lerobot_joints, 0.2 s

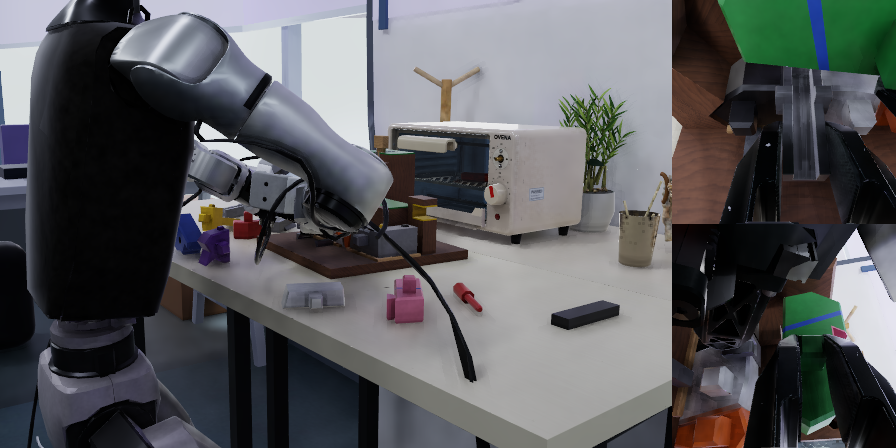R joints -57 -32 80 -2 -28 14 -21, 303 98 100, 52 86 1, 10 -7 99, 14. L joints -16 50 -32 -33 -68 26 51, 312 128 48, 87 -7 -48, -8 -100 1, 22. Camera -232 -733 236, 55 81 -19, 83 -56 0
{"right_j1.pos": -57.1, "right_j2.pos": -32.1, "right_j3.pos": 80.1, "right_j4.pos": -2.5, "right_j5.pos": -28.3, "right_j6.pos": 14.0, "right_j7.pos": -20.8, "right_grip.pos": 17, "left_j1.pos": -16.1, "left_j2.pos": 50.4, "left_j3.pos": -31.8, "left_j4.pos": -32.5, "left_j5.pos": -67.7, "left_j6.pos": 25.6, "left_j7.pos": 51.3, "left_grip.pos": 27}

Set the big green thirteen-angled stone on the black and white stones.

{"right_j1.pos": -59.3, "right_j2.pos": -30.8, "right_j3.pos": 81.4, "right_j4.pos": 3.4, "right_j5.pos": -30.0, "right_j6.pos": 9.7, "right_j7.pos": -22.9, "right_grip.pos": 0, "left_j1.pos": -16.1, "left_j2.pos": 50.4, "left_j3.pos": -31.8, "left_j4.pos": -32.5, "left_j5.pos": -67.7, "left_j6.pos": 25.6, "left_j7.pos": 51.3, "left_grip.pos": 11}
